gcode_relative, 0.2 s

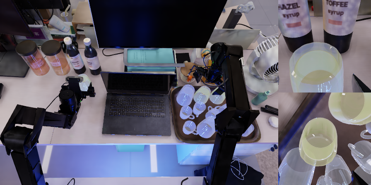R 452 -363 125, 2 -4 -100, -75 -66 1, 82. L 515 236 55, 95 -6 -29, -6 -100 1, 85. Camera -4 -29 847, 51 -3 -86, -1 -100 2

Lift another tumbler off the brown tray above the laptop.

T1 G91 G1 X1.4 Y-1.6 Z-1.5 A0.1 B0.1 C0.0 S82.2
T2 G91 G1 X-8.7 Y1.2 Z6.9 A0.0 B0.0 C0.0 S85.5
